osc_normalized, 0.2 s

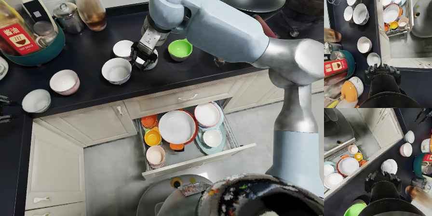R 561 85 865, 22 36 -91, 54 73 42, 31. L 471 505 866, 40 -4 -91, -91 10 -40, 30. Camera 117 89 1379, 43 -10 -90, -24 -97 0

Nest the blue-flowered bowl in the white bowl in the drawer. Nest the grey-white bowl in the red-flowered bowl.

[0.043, 0.071, 0.007, -0.033, -0.013, 0.043, 0.42, -0.003, 0.004, 0.003, 0.002, 0.000, 0.001, 0.44]
